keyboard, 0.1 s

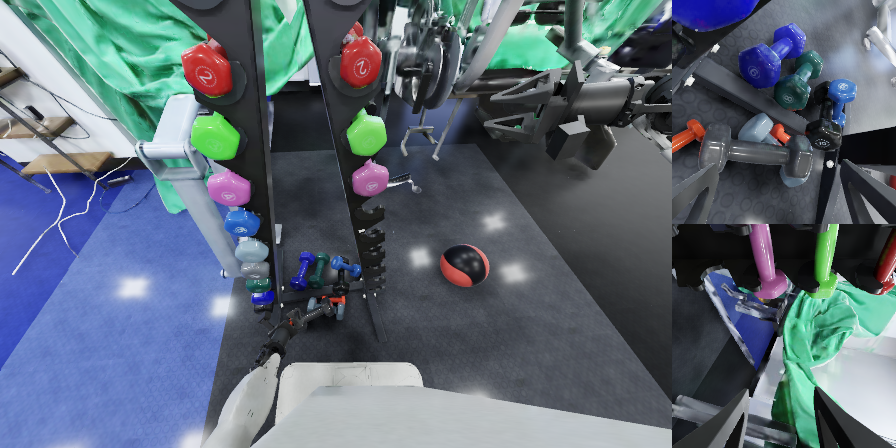R 286 195 382, -85 31 42, -32 -95 6, 46. L -175 907 179, 13 63 77, 68 -62 39, 88. Base. Camera 1168, 0 82 57, 100 0 0

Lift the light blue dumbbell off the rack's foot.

B 3 -4 -0.6
